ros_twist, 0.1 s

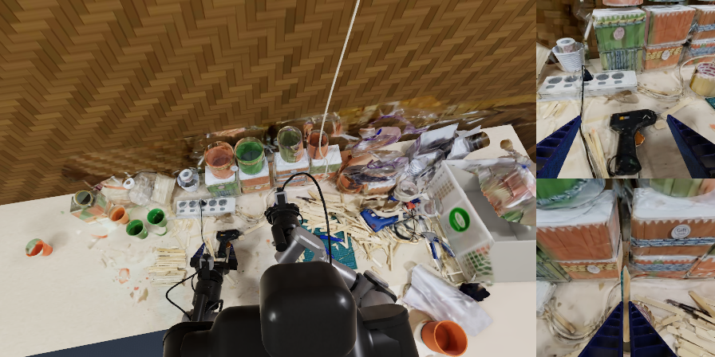R 484 -35 135, 82 9 -56, 10 -99 0, 8. L 335 210 104, 95 -15 -28, -15 -99 2, 103. Camera 53 30 1275, 42 -3 -91, -9 -100 -1

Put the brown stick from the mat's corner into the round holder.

right_twist: {linear: {x: 0.000, y: 0.000, z: 0.000}, angular: {x: 0.00, y: 0.00, z: 0.00}}
right_gripper: {position: 0.000}
left_twist: {linear: {x: 0.000, y: 0.000, z: 0.000}, angular: {x: 0.00, y: 0.00, z: 0.00}}
left_gripper: {position: 0.103}
